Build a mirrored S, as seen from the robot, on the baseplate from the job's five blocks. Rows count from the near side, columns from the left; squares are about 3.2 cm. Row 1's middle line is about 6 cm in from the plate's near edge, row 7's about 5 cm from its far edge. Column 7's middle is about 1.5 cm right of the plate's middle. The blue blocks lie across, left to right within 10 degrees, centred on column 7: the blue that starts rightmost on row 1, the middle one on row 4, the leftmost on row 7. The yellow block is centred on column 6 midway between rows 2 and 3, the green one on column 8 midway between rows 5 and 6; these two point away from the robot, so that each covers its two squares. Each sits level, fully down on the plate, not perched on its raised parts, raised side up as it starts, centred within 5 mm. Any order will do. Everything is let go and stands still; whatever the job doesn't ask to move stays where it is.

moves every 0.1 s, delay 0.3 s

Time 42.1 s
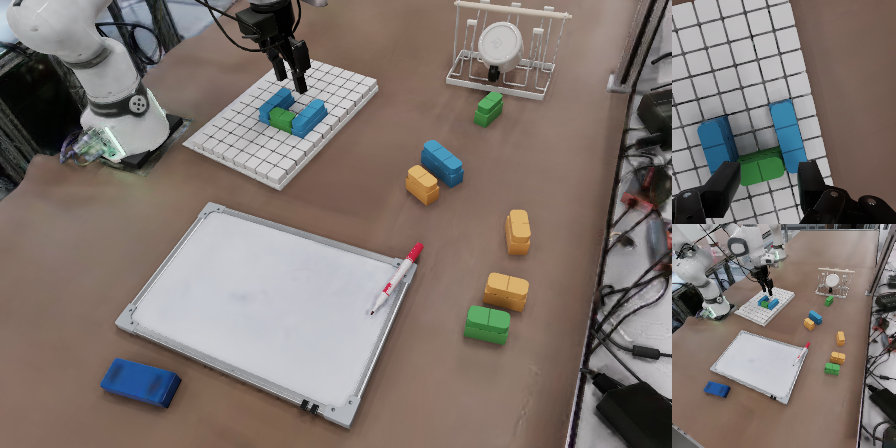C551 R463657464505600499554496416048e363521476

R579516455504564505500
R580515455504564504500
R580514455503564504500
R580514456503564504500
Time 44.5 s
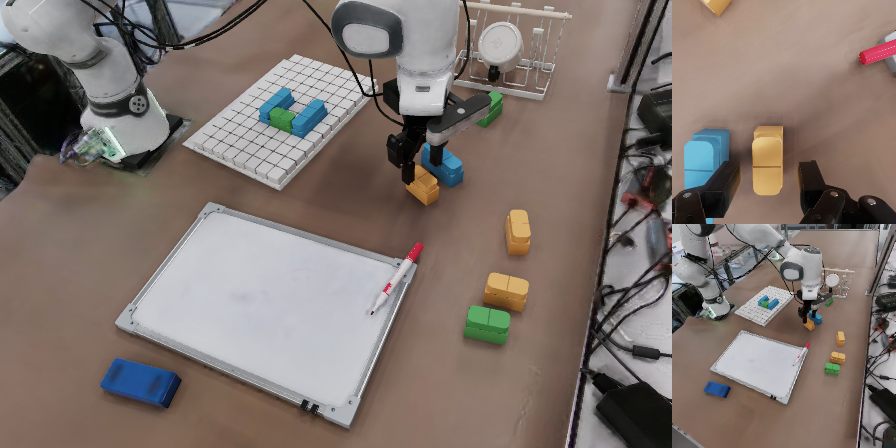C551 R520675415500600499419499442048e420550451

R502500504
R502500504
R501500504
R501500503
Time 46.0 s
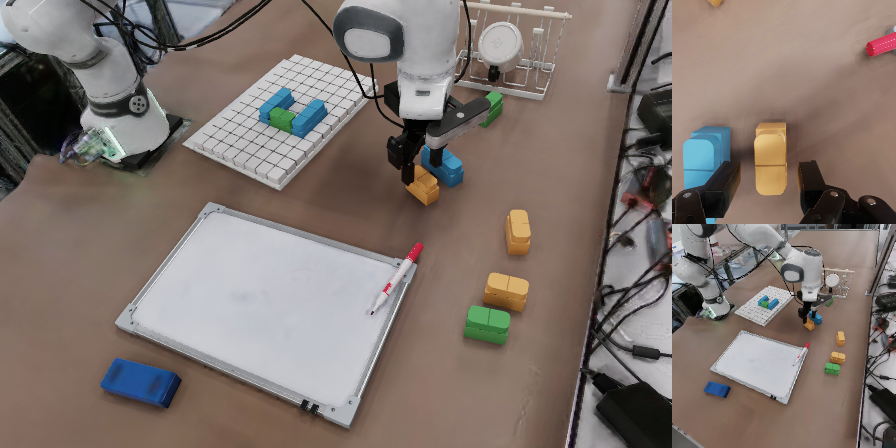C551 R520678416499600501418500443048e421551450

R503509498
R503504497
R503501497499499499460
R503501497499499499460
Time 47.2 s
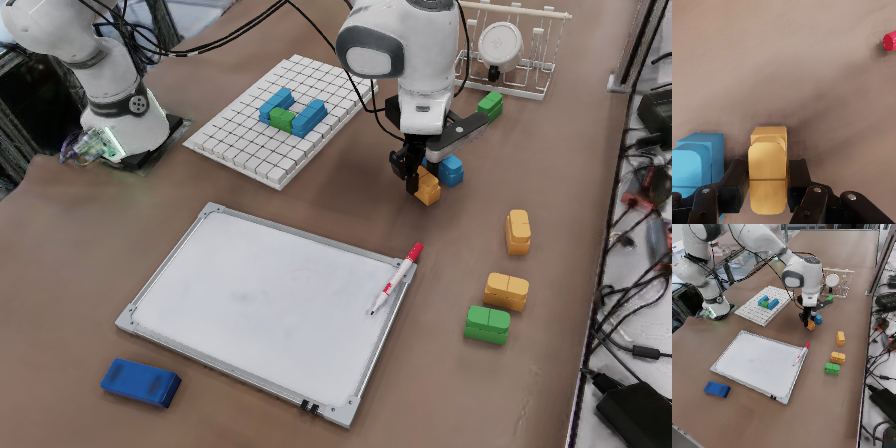C551 R521683416500600501418500443030e423554450

R500502499
R500502499
R500502499
R500501499
R499502499
R499490499
R499478499
R496460501
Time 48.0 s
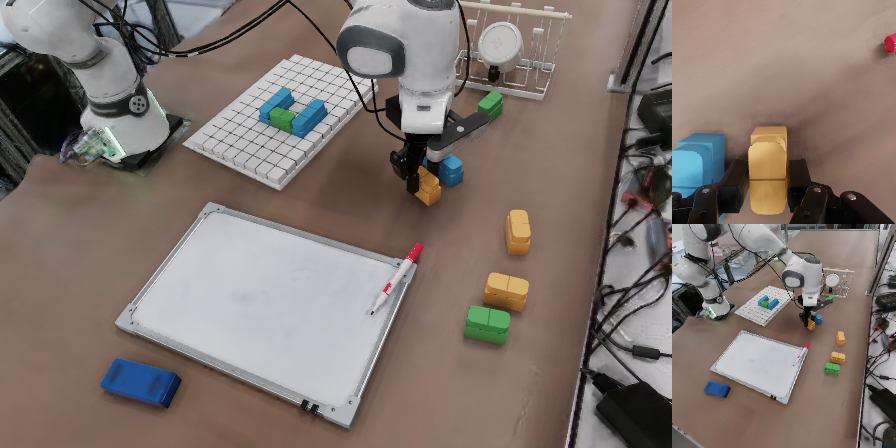C551 R521683416500600500418500442030e423554450

R492443504
R470440522
R449443539501498502490
R427457557501496503490
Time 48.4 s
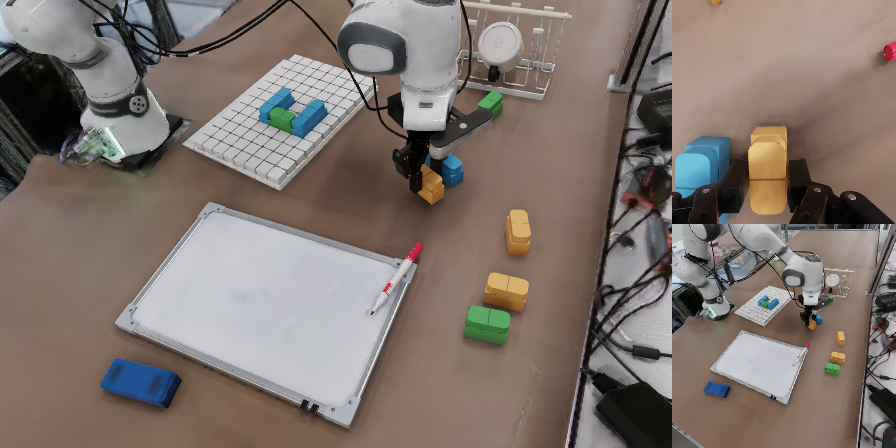C551 R523679416502600499419501442030e421551451

R411468568502495503490
R404476573501494502490
R402481573501494501490
R401482571501495500490
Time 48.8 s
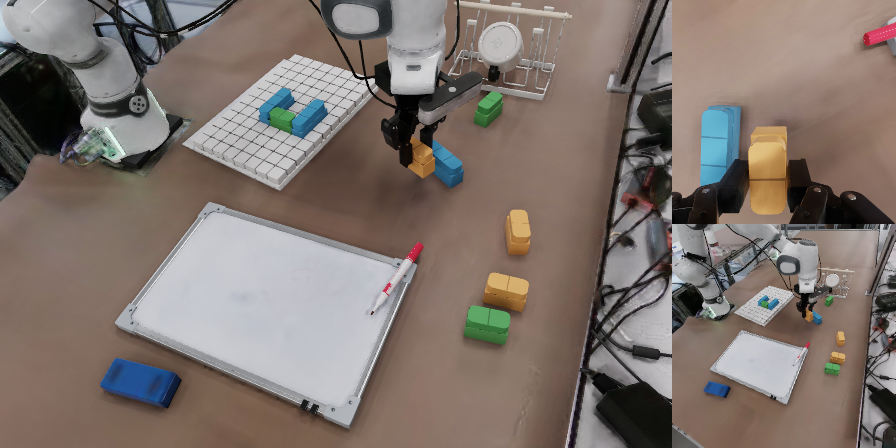C551 R513668426501600499421500438030e412541456

R402482569500495500490
R403482568500496499490
R405482568500496499490
R406483568501497498490
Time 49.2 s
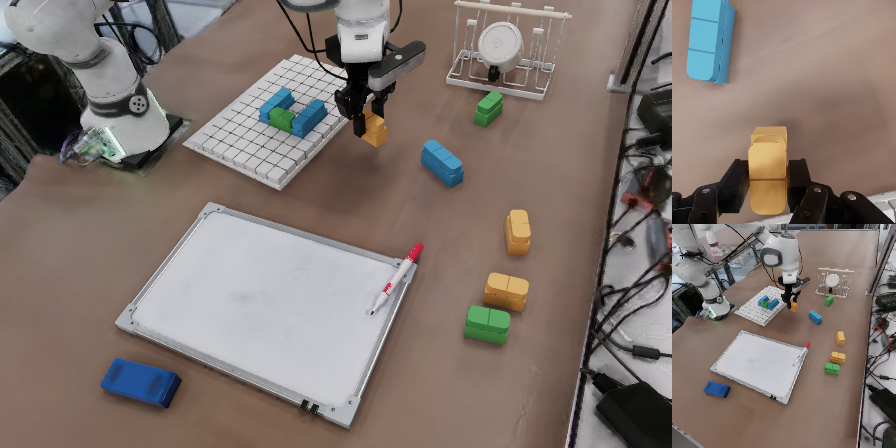C551 R491666447499600500428499431030e396529465

R406484566501497498490
R407485564500497498490
R408486562500497498490
R410488560499497498490
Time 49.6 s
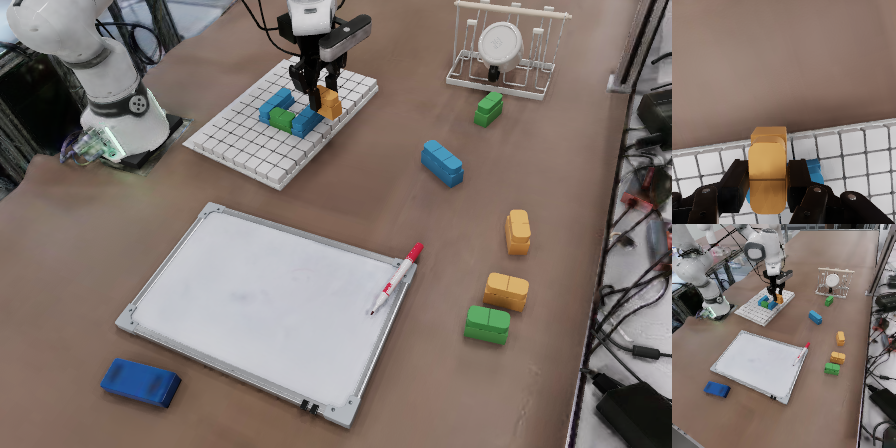C551 R469664468498600501434499425030e376523472

R411491557499498498490
R424500545
R438508533499501499490
R463517513
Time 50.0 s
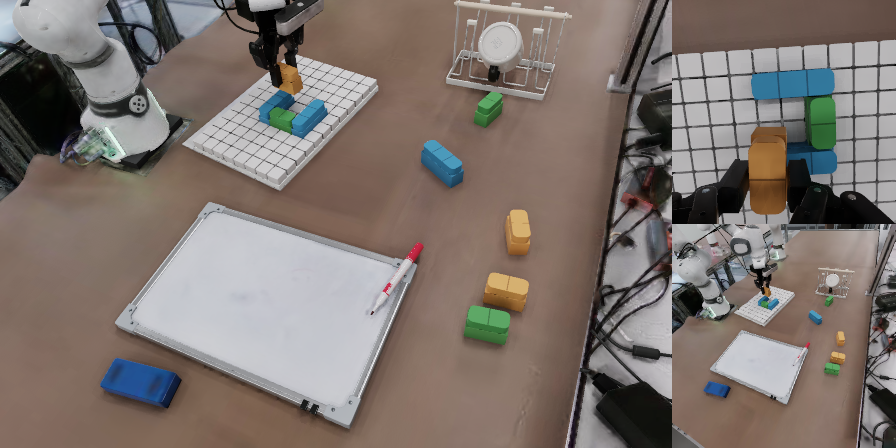C551 R447662489498600501440500420030e355521478

R485524499500501500490
R498524492
R501523492501501501490
R501519491
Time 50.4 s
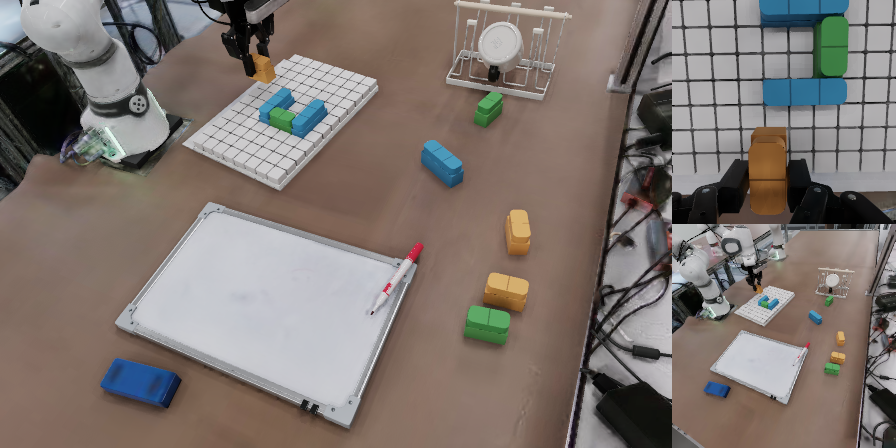C551 R435665498500600500442500418030e345523478

R500514490
R499508491
R499504492
R499501492
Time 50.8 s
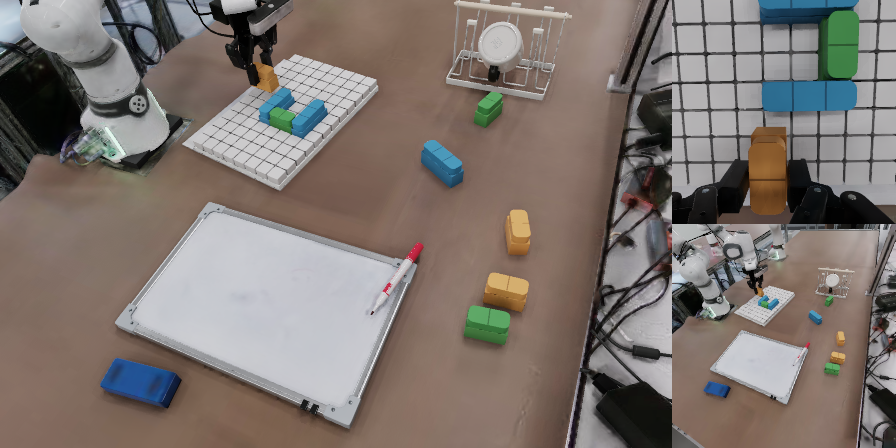C551 R437670497500600501442501418030e351521479

R498500492
R498500492
R497500492
R498501492
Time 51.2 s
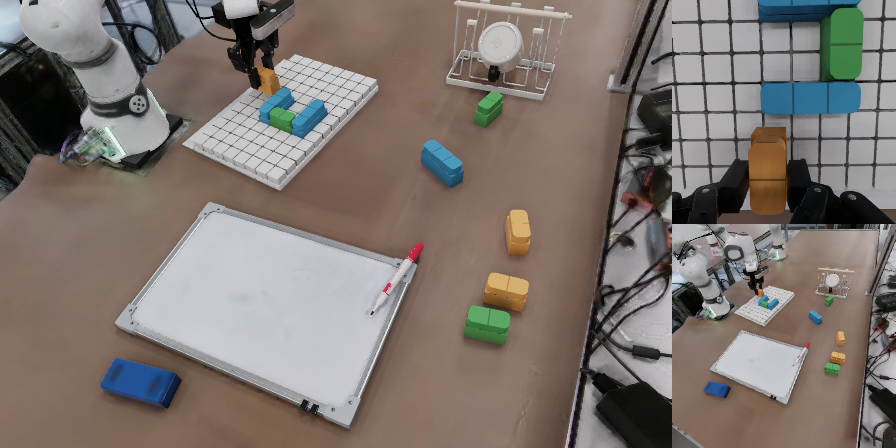C551 R437671497500600501442501418030e354521479

R498502494
R497502497
R497502499
R497502500
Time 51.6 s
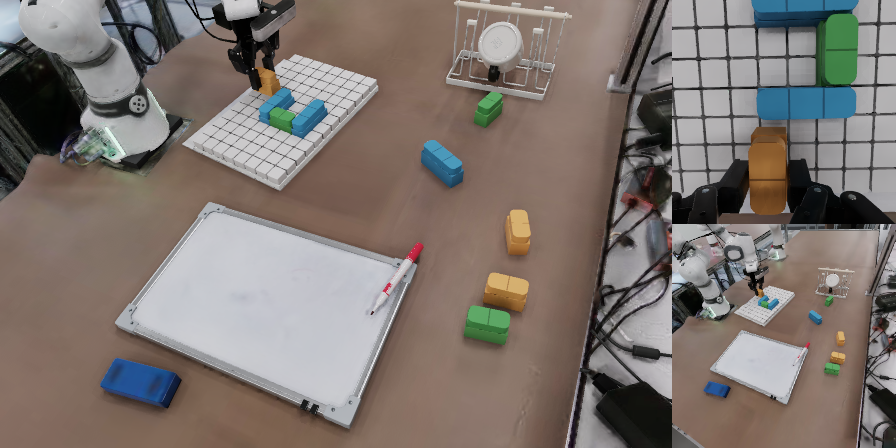C551 R437671495500600501442501419030e354521479

R497501500
R497501500
R497501500
R498501500
R498501499
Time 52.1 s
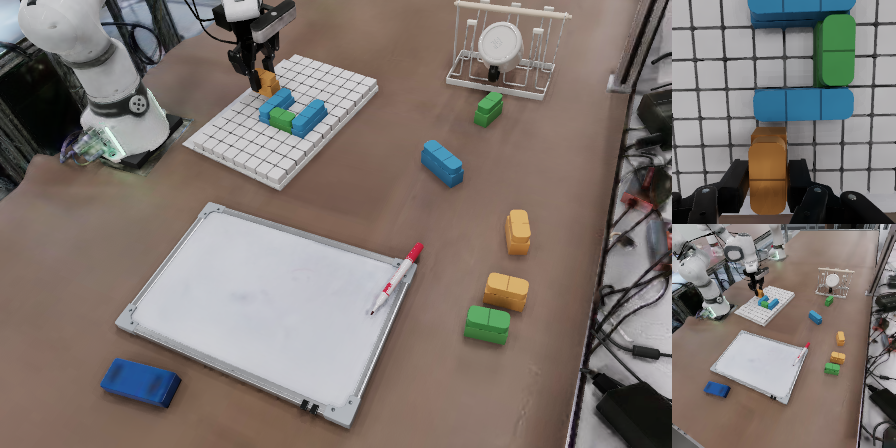C551 R437672495500600501442500419030e354521479

R498500499
hold
hold
hold
